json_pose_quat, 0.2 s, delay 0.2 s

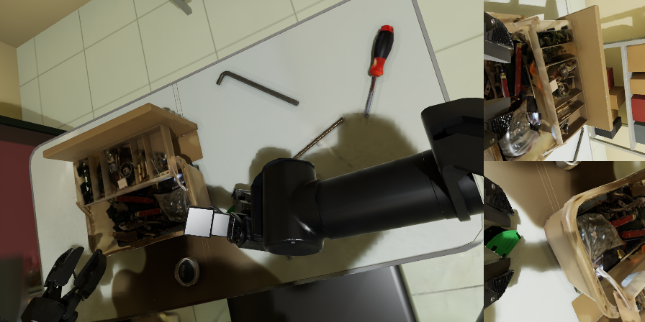R 283 27 44, 26 55 -79, 91 -42 1, 40. L 271 324 195, 78 -24 -57, -29 -96 0, 45. Camera 230 -273 727, 22 34 -92, -23 -89 -38
{"right": {"position": [0.283, 0.027, 0.044], "rotation": [0.170, -0.796, -0.512, -0.273], "gripper": 0.040}, "left": {"position": [0.271, 0.324, 0.195], "rotation": [0.070, 0.877, -0.130, 0.457], "gripper": 0.045}}

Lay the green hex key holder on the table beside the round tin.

{"right": {"position": [0.191, 0.088, 0.049], "rotation": [0.175, -0.792, -0.518, -0.273], "gripper": 0.024}, "left": {"rotation": [0.071, 0.877, -0.130, 0.458], "gripper": 0.046}}
